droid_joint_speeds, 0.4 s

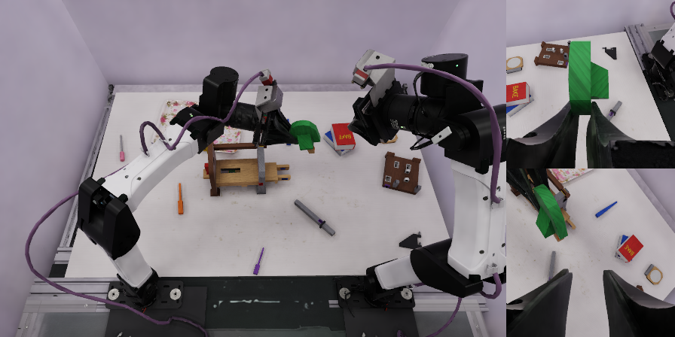R joints 17 82 134 -87 -20 -29, 241 -185 445, 64 54 -54, 74 -63 24, 29. L joints -36 96 91 -10 61 15, 278 -72 341, -13 -98 -12, -99 14 -3, 14. Camera -189 24 952, 53 -1 -85, 0 -100 0

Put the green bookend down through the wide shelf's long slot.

[-0.29, -0.23, -0.47, 0.21, 0.13, 0.26, 0.66, -0.05, -0.04, -0.01, -0.10, -0.46, -0.20, 1.00]
